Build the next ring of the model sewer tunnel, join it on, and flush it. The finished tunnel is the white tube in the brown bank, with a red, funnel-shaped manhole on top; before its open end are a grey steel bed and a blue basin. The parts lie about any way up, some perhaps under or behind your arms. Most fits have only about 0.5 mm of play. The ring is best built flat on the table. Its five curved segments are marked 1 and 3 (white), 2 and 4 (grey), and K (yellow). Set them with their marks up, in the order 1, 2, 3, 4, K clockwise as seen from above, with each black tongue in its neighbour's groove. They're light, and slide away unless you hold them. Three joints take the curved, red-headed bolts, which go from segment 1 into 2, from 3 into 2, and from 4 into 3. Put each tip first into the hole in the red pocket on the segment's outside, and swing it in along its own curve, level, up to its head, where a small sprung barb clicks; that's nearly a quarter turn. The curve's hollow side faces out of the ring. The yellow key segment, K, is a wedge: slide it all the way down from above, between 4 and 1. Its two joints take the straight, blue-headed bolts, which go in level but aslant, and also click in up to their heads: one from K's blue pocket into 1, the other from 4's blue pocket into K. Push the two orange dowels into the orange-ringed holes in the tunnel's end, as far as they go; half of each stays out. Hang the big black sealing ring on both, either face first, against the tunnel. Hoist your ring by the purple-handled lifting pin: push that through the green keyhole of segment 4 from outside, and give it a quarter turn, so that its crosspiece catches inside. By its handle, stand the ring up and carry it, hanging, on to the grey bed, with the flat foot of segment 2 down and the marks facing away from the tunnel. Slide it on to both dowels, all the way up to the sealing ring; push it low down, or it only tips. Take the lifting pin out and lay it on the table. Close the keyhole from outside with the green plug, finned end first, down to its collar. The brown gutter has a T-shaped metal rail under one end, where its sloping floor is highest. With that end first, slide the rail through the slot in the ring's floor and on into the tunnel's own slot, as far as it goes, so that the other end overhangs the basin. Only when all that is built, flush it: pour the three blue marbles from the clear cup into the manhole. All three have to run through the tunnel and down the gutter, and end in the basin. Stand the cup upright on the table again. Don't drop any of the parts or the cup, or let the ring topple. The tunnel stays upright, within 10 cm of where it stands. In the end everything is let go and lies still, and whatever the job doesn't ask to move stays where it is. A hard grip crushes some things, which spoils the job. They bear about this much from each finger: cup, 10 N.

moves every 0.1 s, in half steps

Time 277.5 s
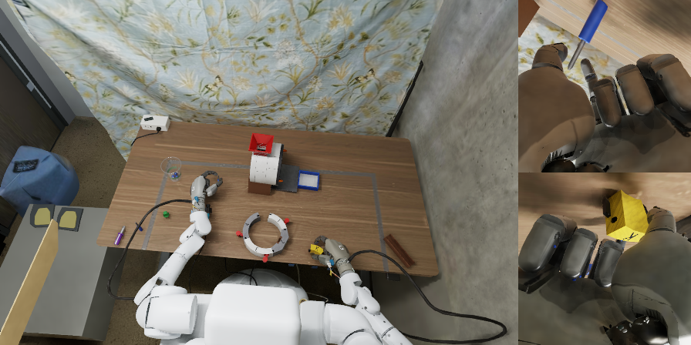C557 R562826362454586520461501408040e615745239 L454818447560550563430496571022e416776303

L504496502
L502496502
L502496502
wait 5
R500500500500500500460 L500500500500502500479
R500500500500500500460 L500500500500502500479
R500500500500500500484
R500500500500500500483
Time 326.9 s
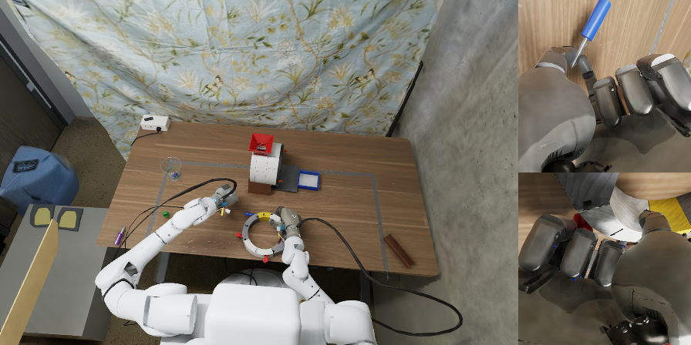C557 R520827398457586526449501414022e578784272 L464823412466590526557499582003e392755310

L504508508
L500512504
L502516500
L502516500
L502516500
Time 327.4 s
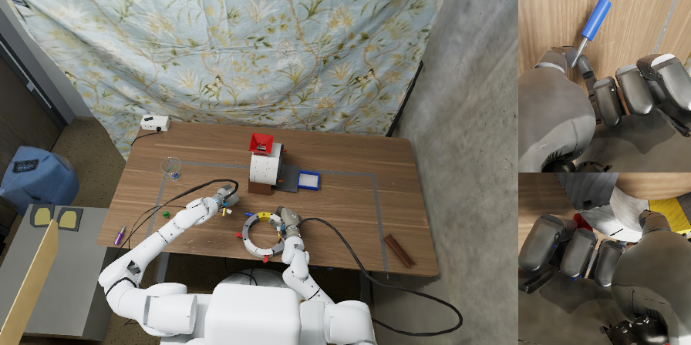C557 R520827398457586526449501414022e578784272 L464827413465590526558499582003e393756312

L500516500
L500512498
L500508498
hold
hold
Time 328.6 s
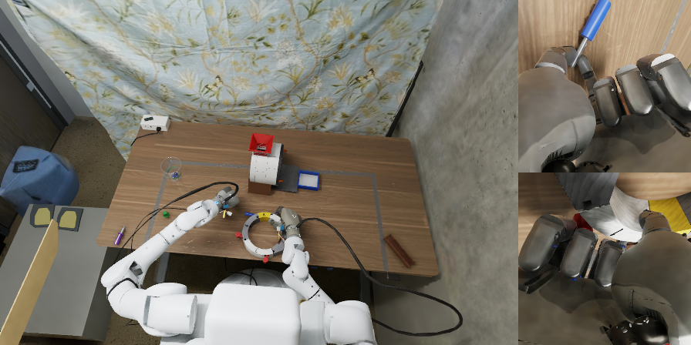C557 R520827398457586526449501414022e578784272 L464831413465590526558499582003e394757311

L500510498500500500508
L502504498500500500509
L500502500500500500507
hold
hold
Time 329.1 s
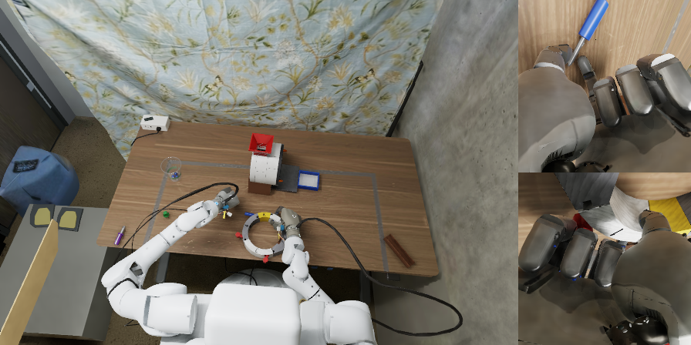C557 R520827398457586526449501414022e578784272 L464832413465590526558498582011e395758311

hold
hold
L502494498500500500508
L504486496500500500508
L498474500496500496508
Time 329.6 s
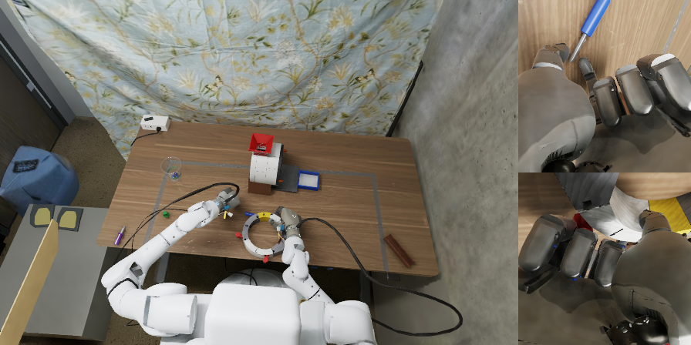C557 R520827398457586526449501414022e578784272 L465831412466591525558499581019e394757311

L488464509494500492505
L466464528489502487505
L454472537487502483500
L444478541489498487500
L464482530496498494500
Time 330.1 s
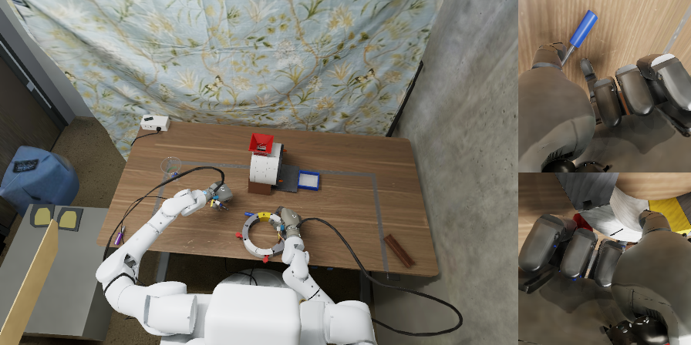C557 R520827398457586526449501414022e578784272 L459827415477596515559501581023e392752315

L473486524496500494500
L481488517493500490500
L475488521494498492500
L479488519496500494500
L483488517498500494500
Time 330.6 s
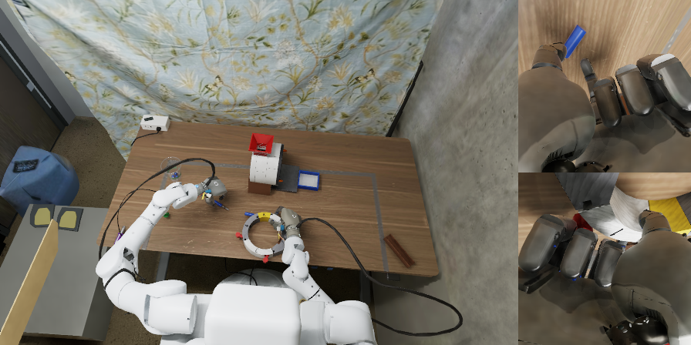C557 R520827398457586526449501414022e578784272 L454825418484598510560502580023e392749319

L485490515496500492500
L487494513496500494500
L487492515496500494500
L494492508
L496494506
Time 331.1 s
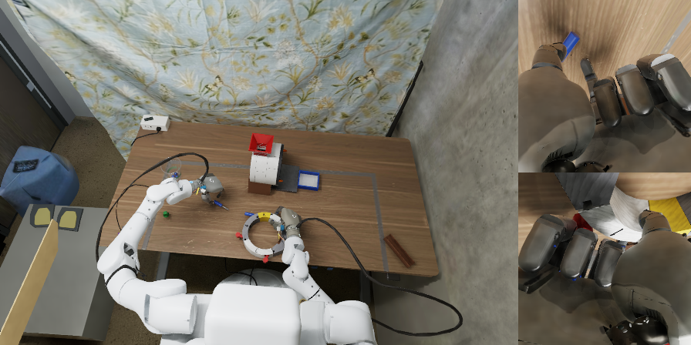C557 R520827398457586526449501414022e578784272 L452824420488599507560502580023e393748322

L500496504
hold
hold
hold
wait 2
L500514500500498500500
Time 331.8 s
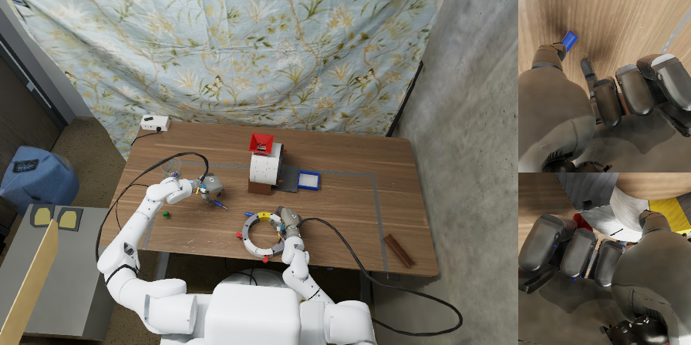C557 R520827398457586526449501414022e578784272 L452824421488599507560501580024e393748322

L500526502500494500500
L500530500500494500500
L500528496
L498524496
L496522498
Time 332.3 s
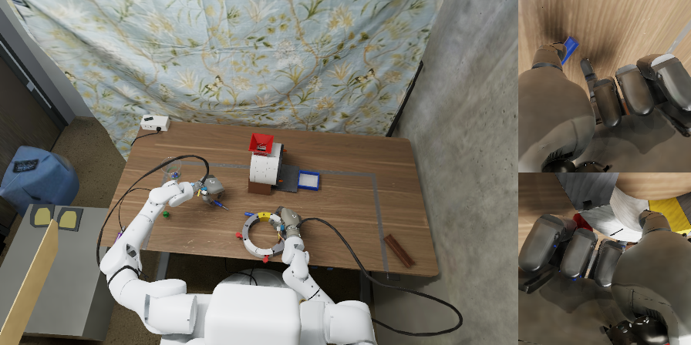C557 R520827398457586526449501414022e578784272 L452829422489599508558500582024e394750321

L496520496
L498518496
L498518498
L498518498
L498510498
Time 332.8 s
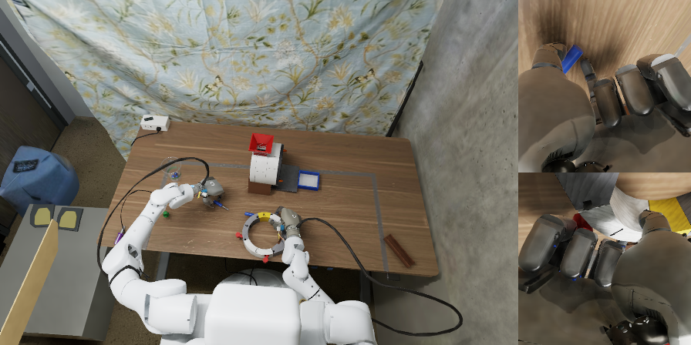C557 R520827398457586526449501414022e578784272 L452832421489599507558501582024e395751322

L498504498
hold
hold
L498500500500500502474
L498500500500500502474
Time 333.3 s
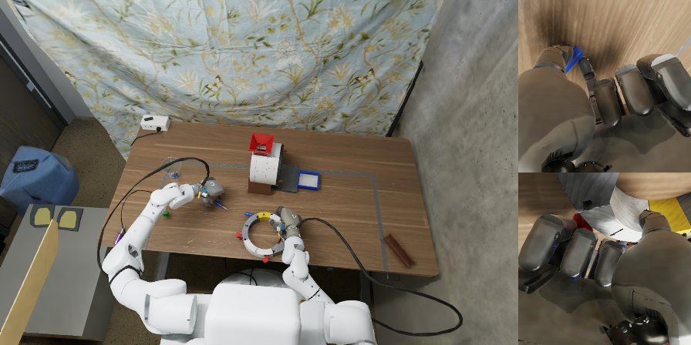C557 R520827398457586526449501414022e578784272 L452833421488599507558501582010e395751322

L498500500500500500493
L498502500500500500493
L498502500500500500493
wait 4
L500488500
L500474500
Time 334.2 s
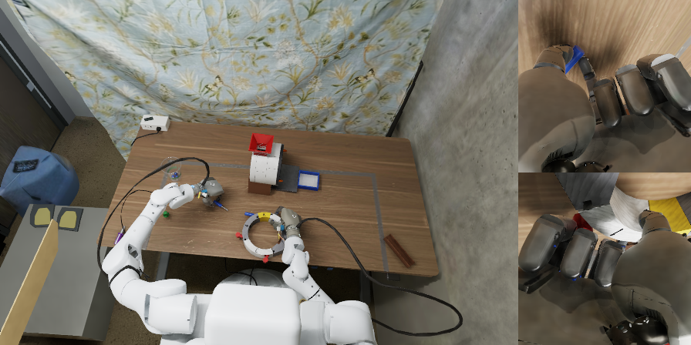C557 R520827398457586526449501414022e578784272 L452832421488599507558502582010e395751322

L516458501498502502493
L532450504496504502493
L550450505496506502493
L554458507498508502493
L550468505498508502493
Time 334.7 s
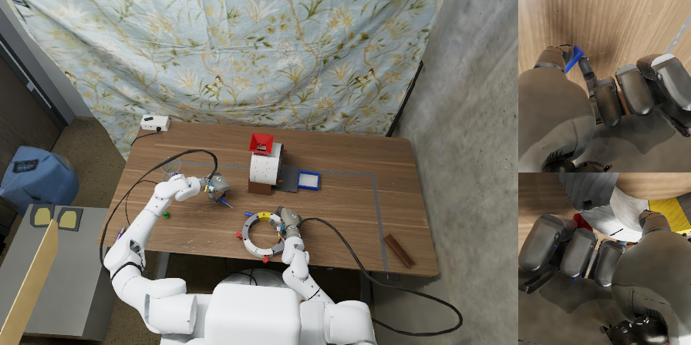C557 R520827398457586526449501414022e578784272 L459823420485599503561507579010e397750325

L532480504
L528482502
L526484501498504500493
L528484500
L522484503500504500493
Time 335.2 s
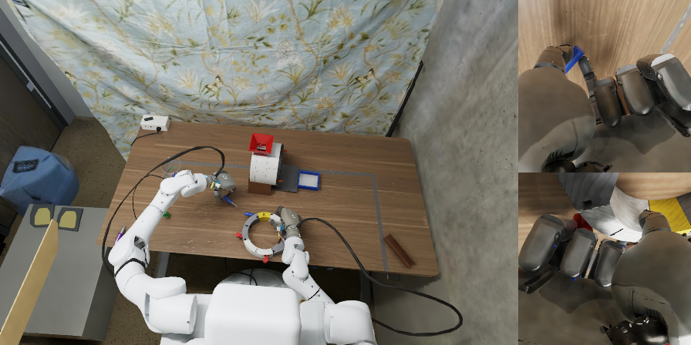C557 R520827398457586526449501414021e578784272 L464820421483599502563509577010e399750328

L518488503
L520488501498502500493
L522488501
L520486501498504500493
L512492501
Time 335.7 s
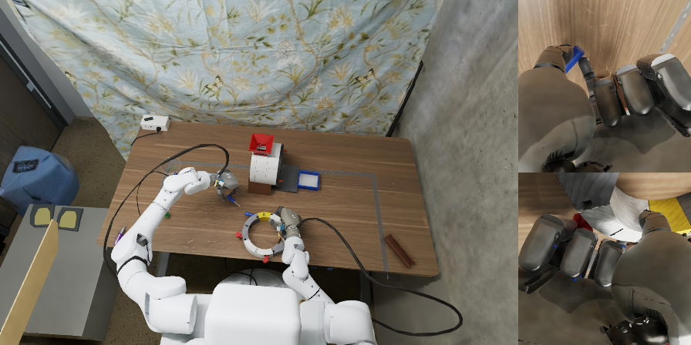C557 R520827398457586526449501414021e578784272 L468818421482598501564511576010e401750330

L508494502
L504496502
L504496500
L504496500
L504498500
L504498500
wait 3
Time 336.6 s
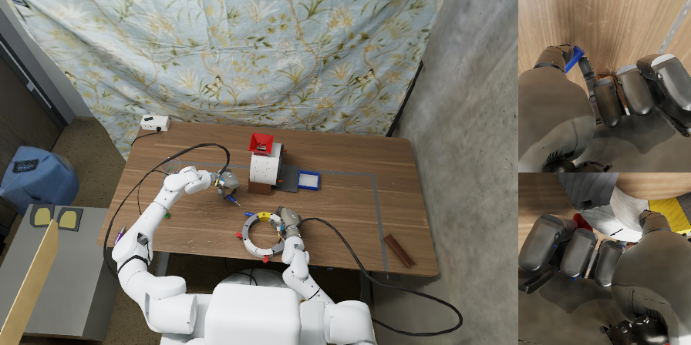C557 R520827398457586526449501414021e578784272 L468818421483598501565511576010e402749331

hold
L516502501
L532506502496502502493
L556510501494506504493
L570510504492508504493
L554506505494506502493
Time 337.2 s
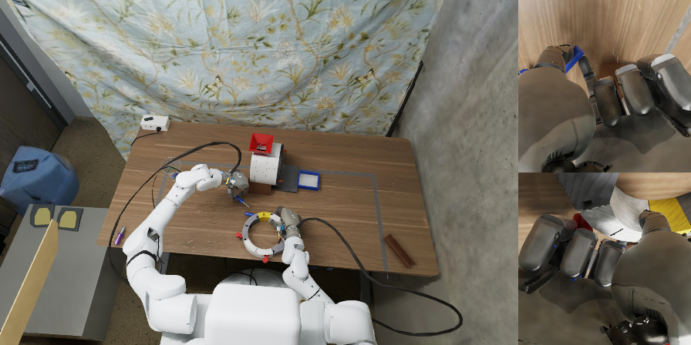C557 R520827398457586526449501414021e578784272 L478820421481598497566515573010e408751336

L552506505494506504493
L552510505492506506493
L554508503494506504493
L544508502496504502493
L548512495
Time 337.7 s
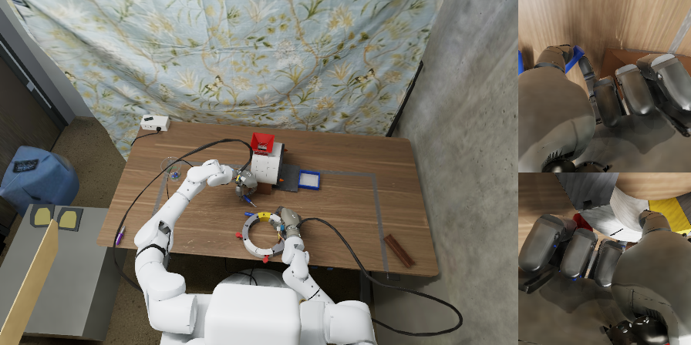C557 R520827398457586526449501414021e578784272 L487821422477597494568521570010e416750342

L500500500500500500493
L500500500
L498508502
L502504498
L494500500
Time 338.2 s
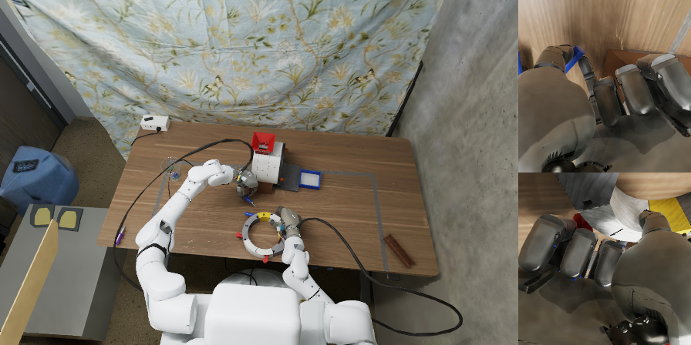C557 R520827398457586526449501414021e578784272 L487821422477597494568520570010e417750342

L494500502
L496500502
L496500500
L500502500502500498493
L506504500506500496493
L514508497509500489493
L520510493513502485493
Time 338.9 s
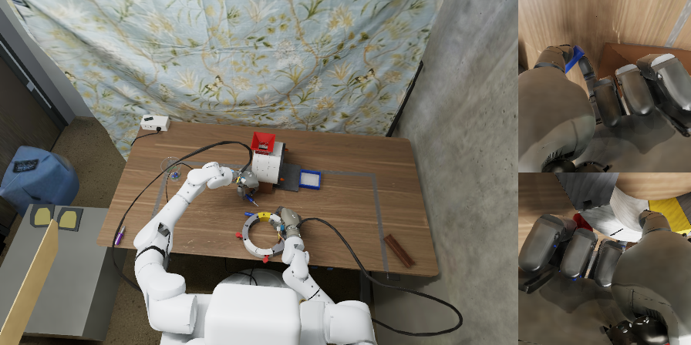C557 R520827398457586526449501414021e578784272 L489821423482598500570513571010e415751340

L519514489513502485493
L521514487511502487493
L517518485508502492493
L513518485504502494493
L507514488
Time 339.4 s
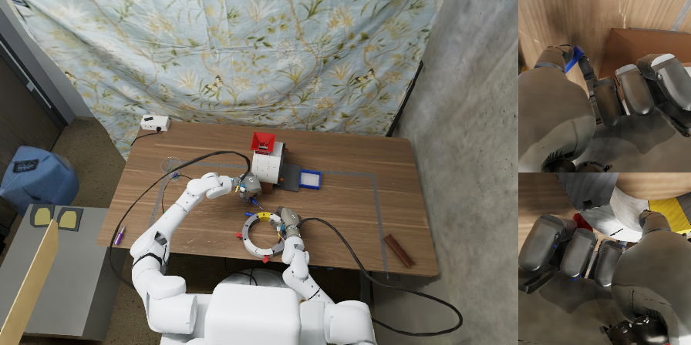C557 R520827398457586526449501414021e578784272 L494824420491599508572501570010e412755335

L506512492
L508510492
L509510489
L511508487
L511506487
